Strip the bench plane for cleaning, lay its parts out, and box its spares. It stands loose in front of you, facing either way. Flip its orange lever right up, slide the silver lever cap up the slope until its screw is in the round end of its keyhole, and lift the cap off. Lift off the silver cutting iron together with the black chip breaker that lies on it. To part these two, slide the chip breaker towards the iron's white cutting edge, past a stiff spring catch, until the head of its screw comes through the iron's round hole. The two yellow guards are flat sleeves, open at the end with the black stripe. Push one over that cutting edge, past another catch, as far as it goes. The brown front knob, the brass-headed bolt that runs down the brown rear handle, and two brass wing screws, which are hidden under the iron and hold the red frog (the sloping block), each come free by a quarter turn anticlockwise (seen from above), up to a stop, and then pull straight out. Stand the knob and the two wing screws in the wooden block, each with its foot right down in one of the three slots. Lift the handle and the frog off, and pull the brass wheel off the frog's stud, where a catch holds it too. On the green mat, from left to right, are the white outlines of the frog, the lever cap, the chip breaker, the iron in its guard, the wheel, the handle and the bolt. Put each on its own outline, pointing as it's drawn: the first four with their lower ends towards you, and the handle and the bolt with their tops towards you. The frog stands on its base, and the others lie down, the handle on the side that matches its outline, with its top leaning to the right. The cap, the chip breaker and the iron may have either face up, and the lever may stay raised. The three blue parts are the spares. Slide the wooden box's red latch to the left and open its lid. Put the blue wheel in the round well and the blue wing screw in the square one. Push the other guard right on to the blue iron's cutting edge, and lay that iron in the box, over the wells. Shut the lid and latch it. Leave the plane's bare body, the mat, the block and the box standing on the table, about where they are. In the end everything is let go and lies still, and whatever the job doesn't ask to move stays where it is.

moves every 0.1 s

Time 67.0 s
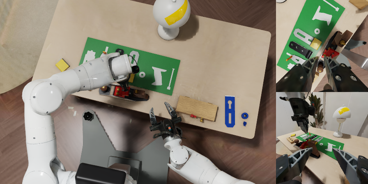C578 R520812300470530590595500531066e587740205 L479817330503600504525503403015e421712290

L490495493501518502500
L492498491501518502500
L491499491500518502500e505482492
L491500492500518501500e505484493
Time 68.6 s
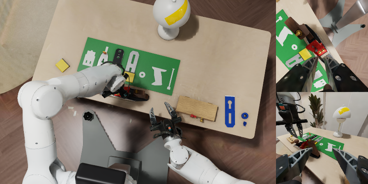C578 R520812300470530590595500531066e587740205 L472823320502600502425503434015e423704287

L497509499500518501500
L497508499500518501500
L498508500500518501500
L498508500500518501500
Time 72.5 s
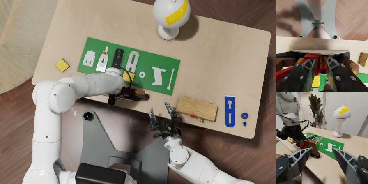C578 R520812300470530590595500531066e587740205 L471844320500600500402500520010e429718291

L500500500500500500485
L500500500500500500495
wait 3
L500500500500487500496
L500500500500474500496
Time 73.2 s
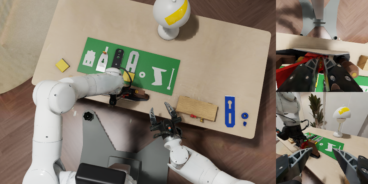C578 R520812300470530590595500531066e587740205 L471844320500600500400500507004e429718292

L500500499500470500496
L499500499500470499496
L500500499500470499496
L500500499499469500496
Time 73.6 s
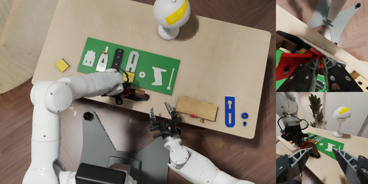C578 R520812300470530590595500531066e587740205 L471844320500600501407500462004e426719292

L500500499499470500496e485511503
L500500500500470499496e483512503
L501500498500469499496
L501500498500470499496
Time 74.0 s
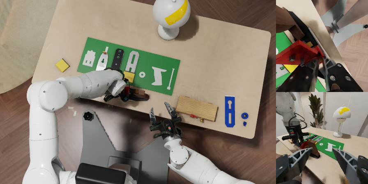C578 R520812300470530590595500531066e587740205 L471844320500600501433501425004e421723293

L501500499499470499496
L501500499499470499496
L502500499500470499496
L501500499500469499496
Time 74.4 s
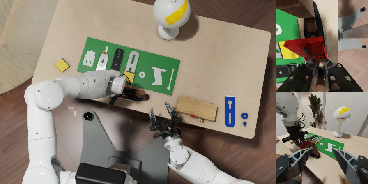C578 R520812300470530590595500531066e587740205 L471844320500600501473501404004e417727294

L501499499499482499496e489512501
L501497499499496500496
L501493500
L501491500
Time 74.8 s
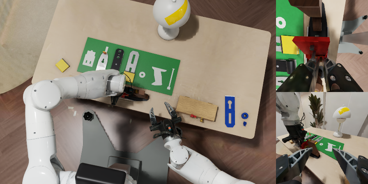C578 R520812300470530590595500531066e587740205 L471843319500600500482500402004e414728294

L501484500
L500478500
L500471501
L500469501
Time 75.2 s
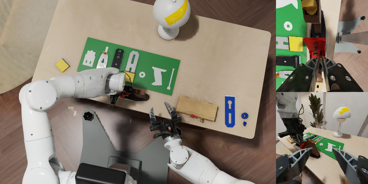C578 R520812300470530590595500531066e587740205 L471834319500600500482500402005e413723293

L501480501
L501492501e501490498
Le502494499
hold
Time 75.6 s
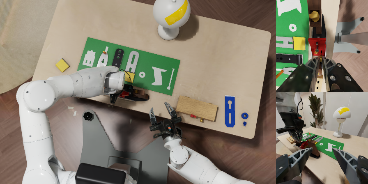C578 R520812300470530590595500531066e587740205 L471830319500600500482500402005e412719292

hold
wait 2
L491493503
L481487505500502500496
L470487510
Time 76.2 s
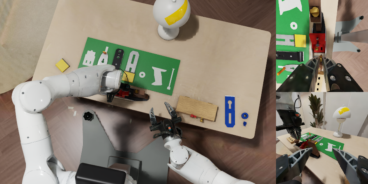C578 R520812300470530590595500531066e587740205 L466827320500600500480500402005e409717291

L466491511500502500496
L466495510
L466497510500502500496
L465498510
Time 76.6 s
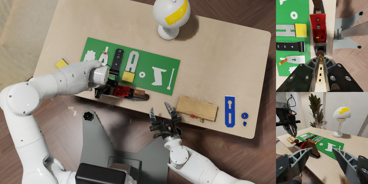C578 R520812300470530590595500531066e587740205 L453825325501600500476500403005e401713288

L466499509501501501496
L466501509501502501496
L465502509
L466502510499501500496
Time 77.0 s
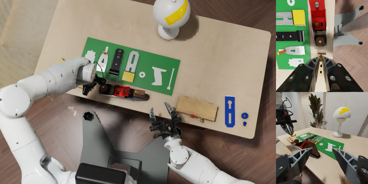C578 R520812300470530590595500531066e587740205 L440826328500600501473501404005e394712285

L466505510500501500496e480506494
L464507511500502500496e480509494
L468509508
L474512507500500500496
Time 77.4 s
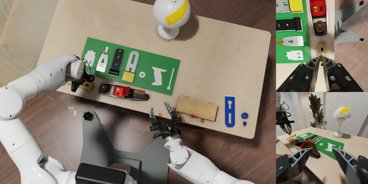C578 R520812300470530590595500531066e587740205 L427828332500600501470501405005e388715283

L481515504500501501496
L485514503
L488511503
L491508502
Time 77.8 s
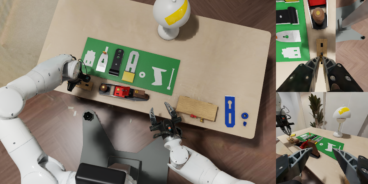C578 R520812300470530590595500531066e587740205 L422833334500600501469501405005e387717284

L494508501
L497509500
L498509500
L499508500
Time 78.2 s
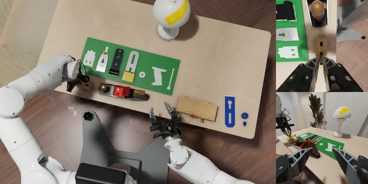C578 R520812300470530590595500531066e587740205 L421836334500600501470501405005e387719284

L500508500
L500507500
L500504500
hold
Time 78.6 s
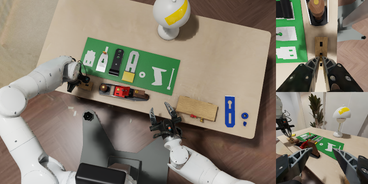C578 R520812300470530590595500531066e587740205 L421838334499600501470500405005e388720285

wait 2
L500502500500501500496
L500505500
L500506500
L500505499
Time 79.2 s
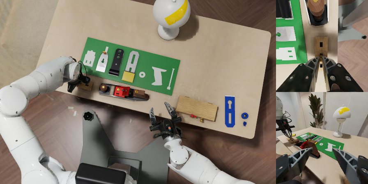C578 R520812300470530590595500531066e587740205 L421840334500600501469501405005e388721286

L500504500
L500505500
L500506500
L500506499
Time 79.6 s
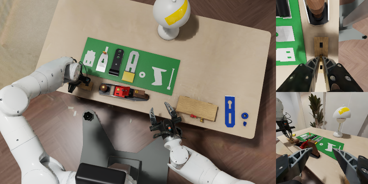C578 R520812300470530590595500531066e587740205 L421842334499600501469501405005e389722286

L500505500
L500504500
hold
hold
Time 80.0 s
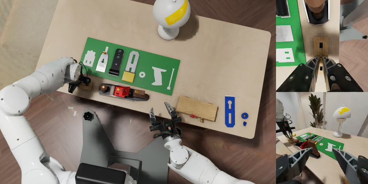C578 R520812300470530590595500531066e587740205 L421843334499600501469501405005e389723286

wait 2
L500500500500501500514
L500500500500501500512
L500500500500500500509
hold
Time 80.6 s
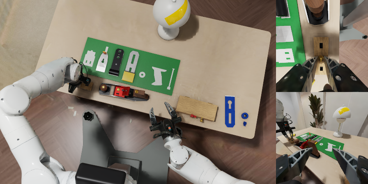C578 R520812300470530590595500531066e587740205 L421843334500600501468501405015e389723286

hold
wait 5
L500493500500500500536
L500485500500500500536
L503481499500504500523
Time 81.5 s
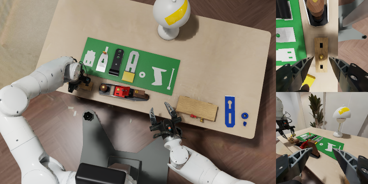C578 R520812300470530590595500531066e587740205 L422840334500600501467501406048e389721286

L505481498500509500505
L514483496500514500500
L522483495500517500500
L526487493500518500500
